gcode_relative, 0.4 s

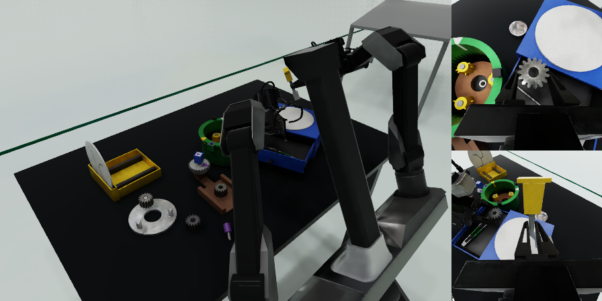R 418 -294 213, 64 65 -42, 71 -70 0, 10. L 391 -135 106, 56 -55 -62, -70 -71 0, 50. Camera -218 593 694, 61 -53 -59, -66 -75 0

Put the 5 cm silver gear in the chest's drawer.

T1 G91 G1 X0.0 Y0.0 Z0.0 A0.0 B0.0 C0.0 S0.0
T2 G91 G1 X-1.0 Y-3.5 Z-20.2 A-0.4 B0.4 C-0.1 S9.4
